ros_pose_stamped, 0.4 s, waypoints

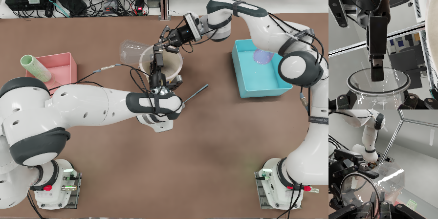R 526 34 302, -51 85 10, 79 42 45, 8. L 498 51 297, 98 13 18, 13 29 -95, 70. Camera -62 -14 1057, 35 2 -94, 0 -100 -2
right_pose: {position: {x: 0.5260, y: 0.0341, z: 0.3019}, orientation: {x: -0.185, y: -0.645, z: -0.506, w: 0.542}}
right_gripper: {position: 0.0077}
left_pose: {position: {x: 0.4985, y: 0.0514, z: 0.2968}, orientation: {x: -0.421, y: 0.485, z: -0.423, w: 0.639}}
left_gripper: {position: 0.0700}

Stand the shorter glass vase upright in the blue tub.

right_pose: {position: {x: 0.4845, y: 0.0413, z: 0.3315}, orientation: {x: -0.284, y: -0.794, z: -0.332, w: 0.423}}
right_gripper: {position: 0.0000}
left_pose: {position: {x: 0.4584, y: 0.0523, z: 0.3153}, orientation: {x: -0.543, y: 0.314, z: -0.559, w: 0.542}}
left_gripper: {position: 0.0295}
